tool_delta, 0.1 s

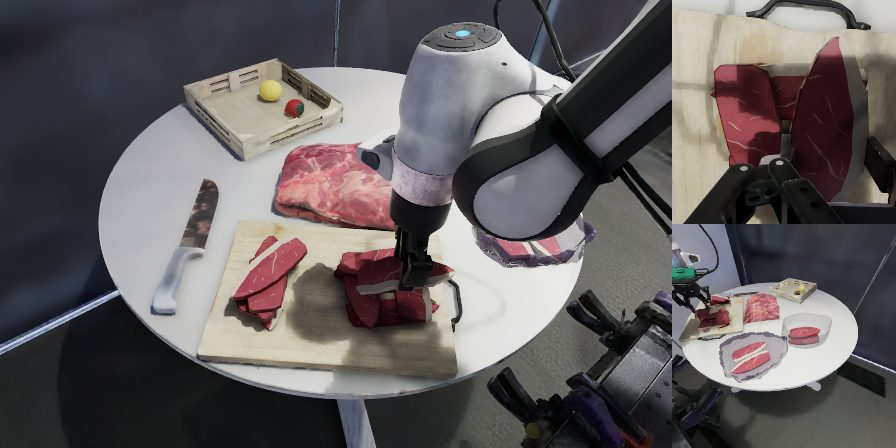R 117 501 406, 0 100 2, 3 2 -100, 56. Camera 606, 2 71 70, 100 -3 0

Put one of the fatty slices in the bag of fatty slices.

R534486470498501517471
